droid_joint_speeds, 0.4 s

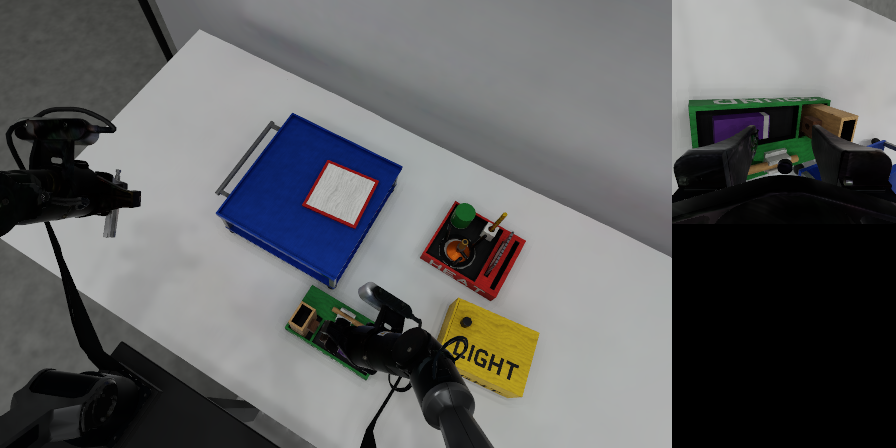R joints 35 124 -68 53 34 -9, 262 47 73, -7 50 -86, -8 86 51, 52. L joints 22 62 -53 -1 53 1, 250 410 300, 49 18 -86, -39 92 -3, 7. Camera 167 1 835, 34 20 -92, 52 -86 0

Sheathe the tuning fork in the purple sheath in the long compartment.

[0.01, -0.01, -0.02, -0.25, 0.02, -0.45, 0.48, 0.00, 0.00, 0.00, 0.00, 0.00, 0.00, 1.00]
